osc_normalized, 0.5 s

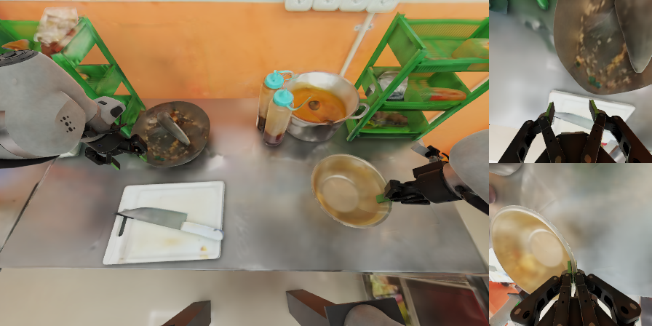R 332 -424 96, 12 31 -94, -33 -88 -33, 5. L 523 341 115, 0 -1 -100, 24 -97 1, 78. Camera 200 2 628, 48 -4 -87, -10 -100 -1

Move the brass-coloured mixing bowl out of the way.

[-0.074, -0.435, 0.001, -0.003, -0.005, -0.077, 1.00, -0.383, 0.181, -0.136, 0.006, -0.006, -0.194, -0.80]
